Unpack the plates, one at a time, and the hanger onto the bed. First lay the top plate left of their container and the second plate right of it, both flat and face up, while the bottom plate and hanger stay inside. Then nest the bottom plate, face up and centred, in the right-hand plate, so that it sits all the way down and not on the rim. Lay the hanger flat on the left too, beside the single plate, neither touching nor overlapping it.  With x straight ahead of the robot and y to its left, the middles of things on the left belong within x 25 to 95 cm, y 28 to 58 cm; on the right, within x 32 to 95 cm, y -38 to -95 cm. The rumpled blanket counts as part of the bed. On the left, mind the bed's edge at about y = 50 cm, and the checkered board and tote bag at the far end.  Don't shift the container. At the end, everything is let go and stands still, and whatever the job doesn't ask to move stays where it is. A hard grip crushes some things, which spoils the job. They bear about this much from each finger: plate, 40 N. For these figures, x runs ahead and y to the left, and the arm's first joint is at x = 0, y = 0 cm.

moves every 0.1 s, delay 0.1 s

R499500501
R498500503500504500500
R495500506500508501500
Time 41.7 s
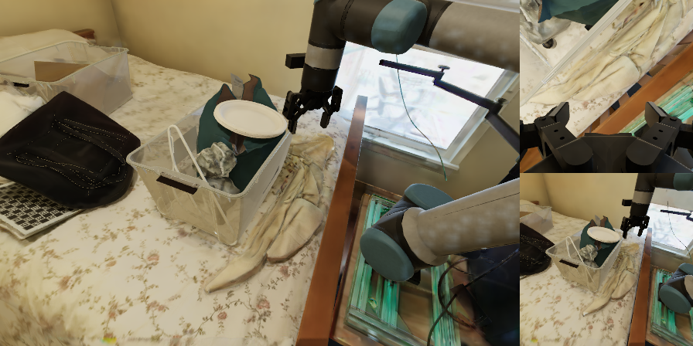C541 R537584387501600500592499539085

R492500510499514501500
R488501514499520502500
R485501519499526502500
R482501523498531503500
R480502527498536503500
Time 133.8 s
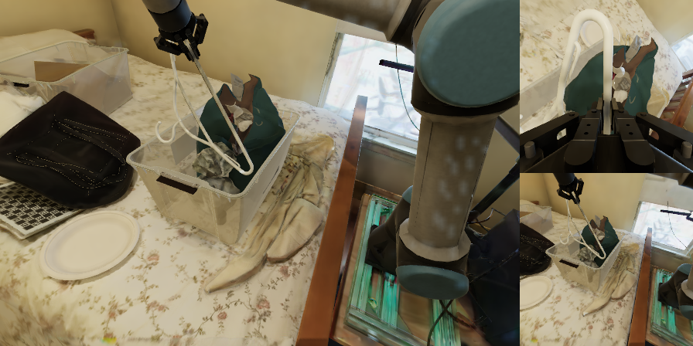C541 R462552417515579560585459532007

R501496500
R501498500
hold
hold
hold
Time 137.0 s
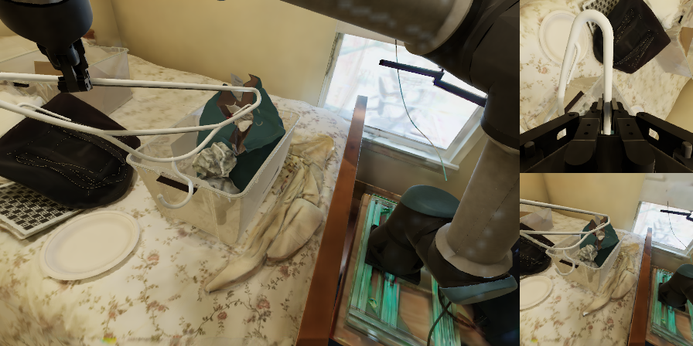C541 R440539335469578554463438569007

R500496493
R500497496
R500497497
R500498498
R500498499
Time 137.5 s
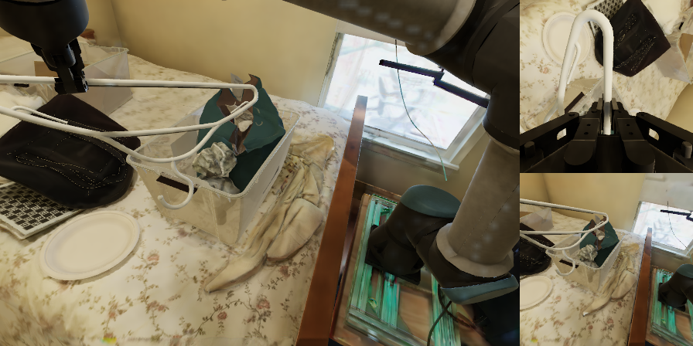C541 R440538333467578554461437567007

hold
hold
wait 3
R500503499500499499493
R498509496501497498493
R496519492502494495493
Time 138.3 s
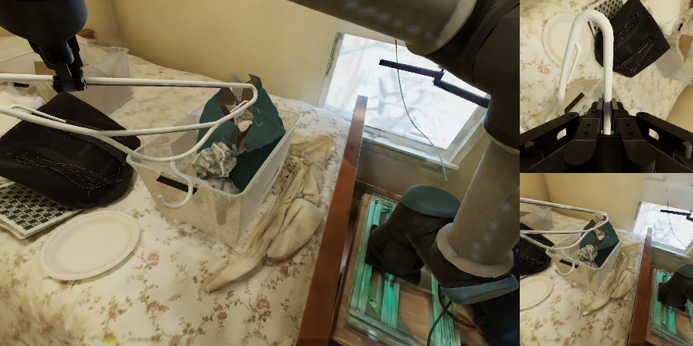C541 R440538332467578553460437567007

R494531486503489491493
R492545480504484488493
R492559474506479484493
R492572468507475481493
R493583463509471478493
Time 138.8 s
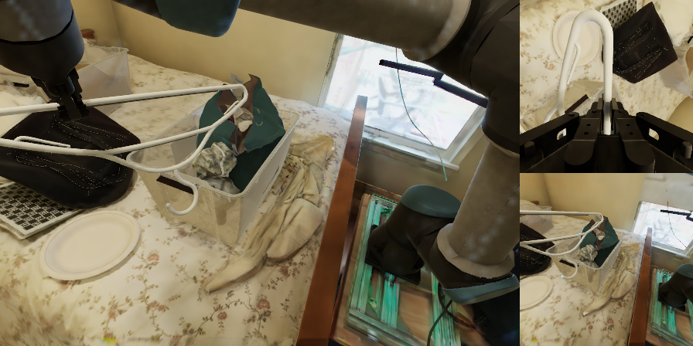C541 R439547328468579552447440559007

R496594458510467475493
R500602455511463473493
R506610452511460471493
R512616451511458469493
R519620451512456468493
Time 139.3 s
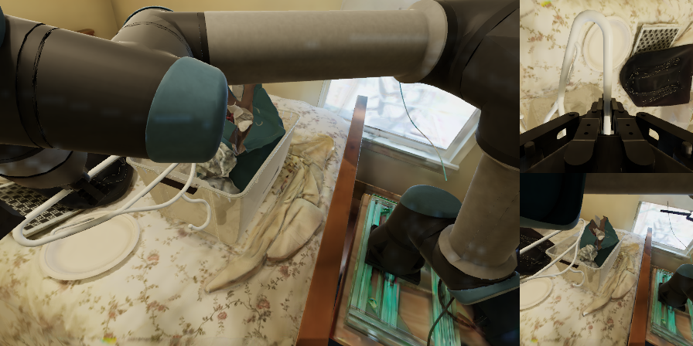C541 R438574315471582549417453529007

R517593462509466476493
R522595463509465475493
R528597464509463475493
R536605462510459472493
R544611462510456470493
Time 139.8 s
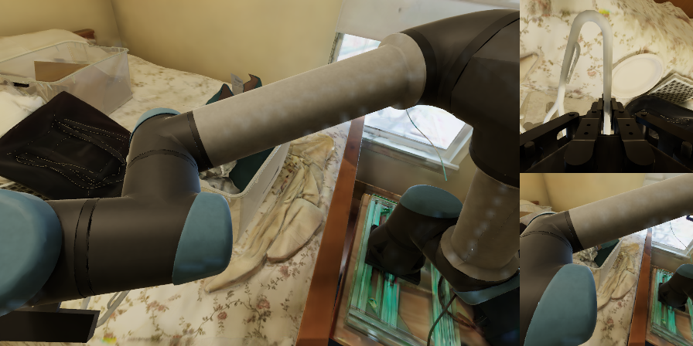C541 R443604303475585547403478489007

R550612463511455469493
R555610466510455469493
R559605470510456470493
R561598474509458472493
R561590479508460474493
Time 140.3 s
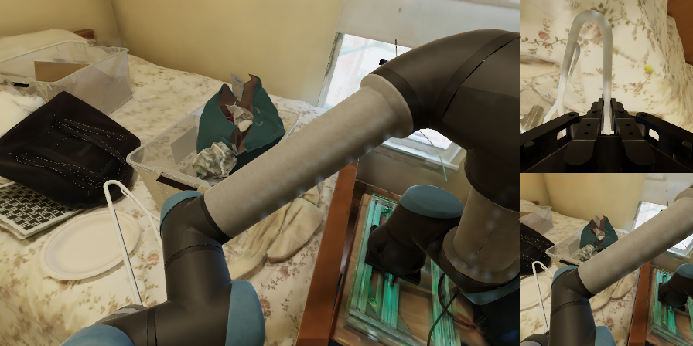C541 R457636292481587546417510445007

R559581483507463476493
R556571487506466478493
R551561490506470480493
R545551493505475483493
R537541495504480486493
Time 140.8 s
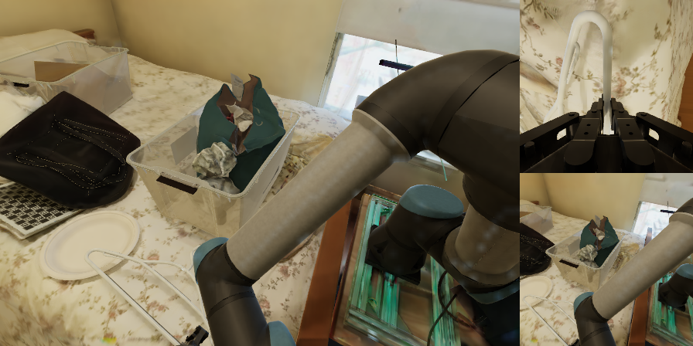C541 R474659286485588545448532421007

R528530497503486490493
R519520499502491494493
R512512500501495496493
R507508500500497498493
R504505500
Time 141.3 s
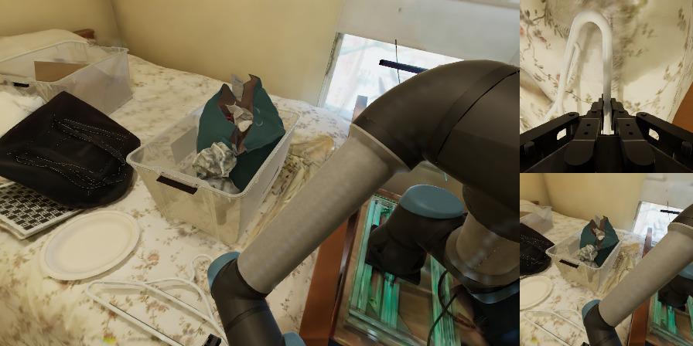C541 R481667285487588546463539415007

R503504501
R503504501
R503503501
R502502501
hold
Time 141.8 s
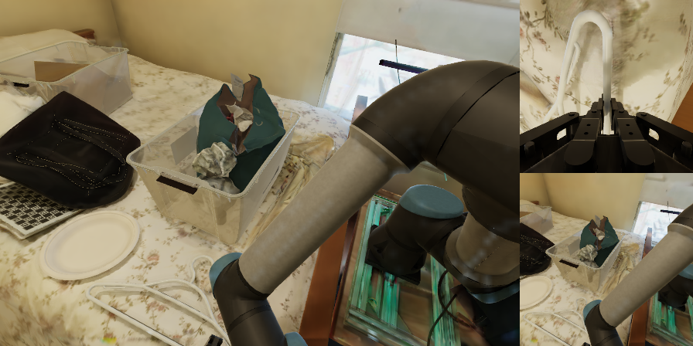C541 R482668285487588545465539415007

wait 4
R500505501
R500511501
R500513502
R500516502
R501517503
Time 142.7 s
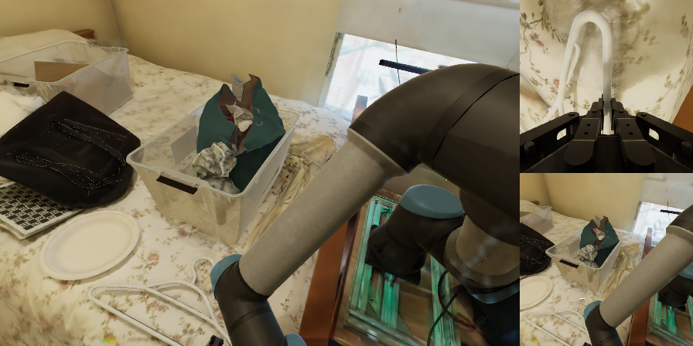C541 R482670285487588545465539415007

R501515503
R500513503
R500510503
R499507502
R499504502501501500514
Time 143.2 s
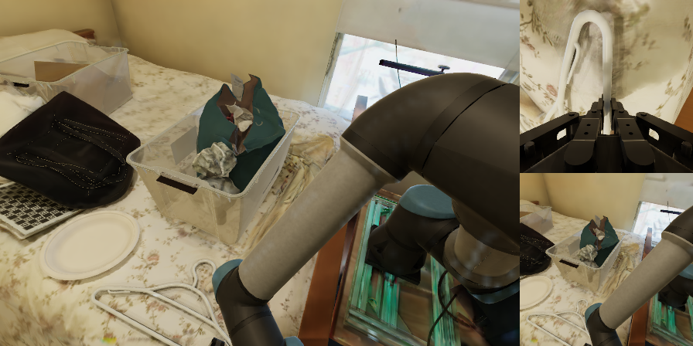C541 R482674286487588545465539415007

R499502502501501500513
R499501502500501500513
R499500501500500500513
R498499501500500500509
hold
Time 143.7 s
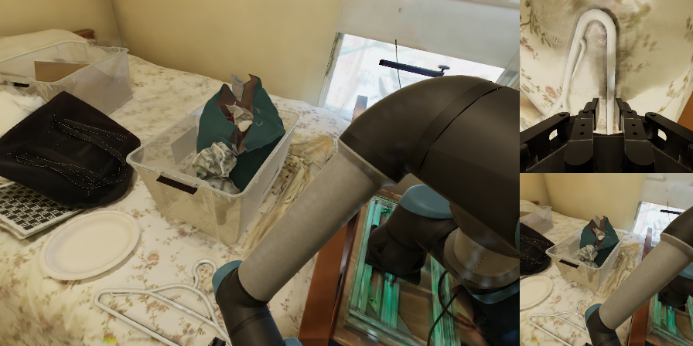C541 R483675286487588546464539415020

hold
hold
hold
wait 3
R501495497500500500510
R502489495500500500510
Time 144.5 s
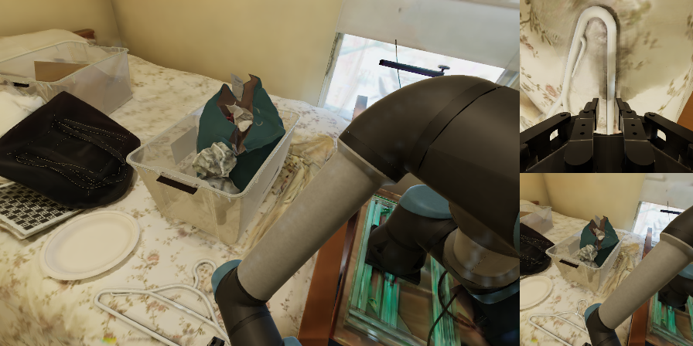C541 R482675286487588546464539415020

R503484492500500500510
R503479490500500501510
R503479489
R502477489500500501530
R502476489500500501530
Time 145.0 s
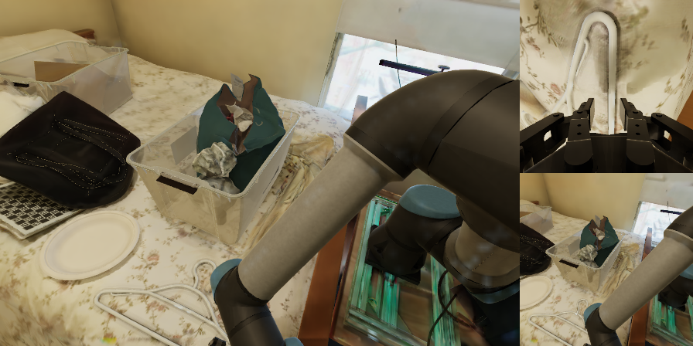C541 R483671285488588546464540415030

R502475489499500501530
R502474488499500501530
R502478490499500501520
R502477489499500501506
R503477489
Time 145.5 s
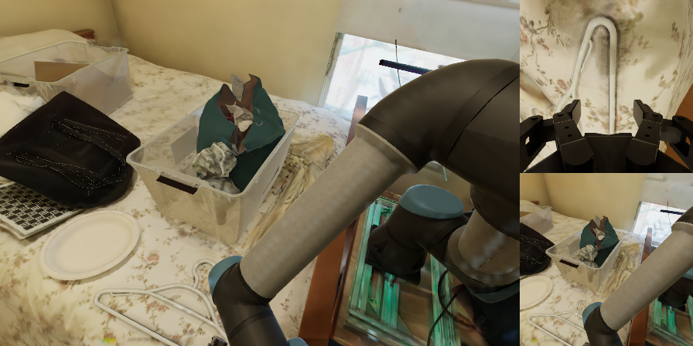C541 R483665282488588546464539415060

R503476489
R503475488
R503478490
R502483492
R501488494
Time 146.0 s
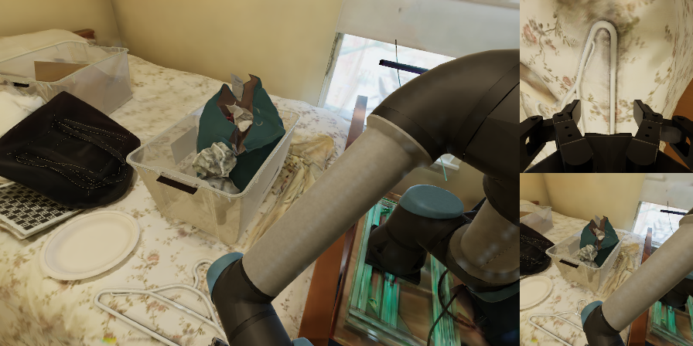C541 R484659280488588546464539415060

R501492495
R501494496
R501496497
R501498498
R500499499
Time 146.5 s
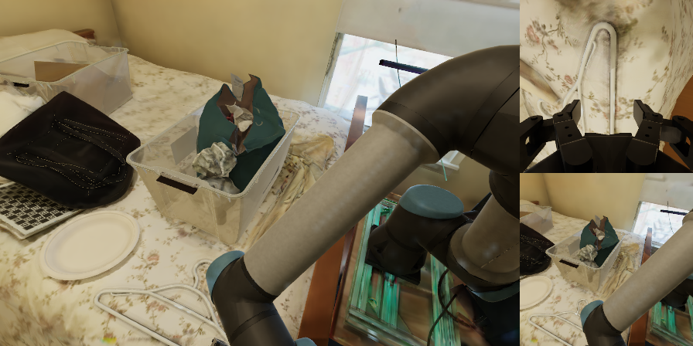C541 R484657279487588546464539415060

hold
hold
hold
hold
hold
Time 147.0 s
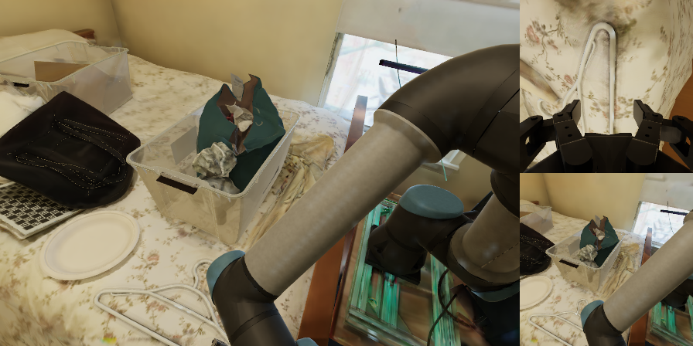C541 R484656279487588546464538415060

hold
hold
hold
hold
hold
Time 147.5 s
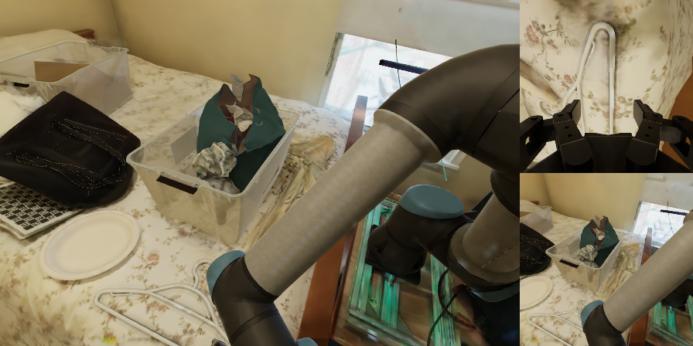C541 R484656279487588545464538415060

hold
hold
hold
hold
hold
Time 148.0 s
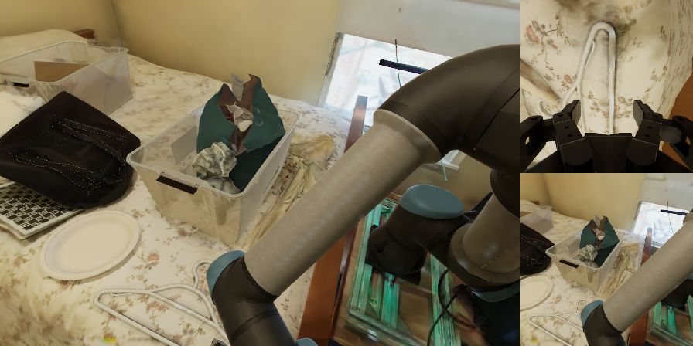C541 R484657279487588545464538415060

done
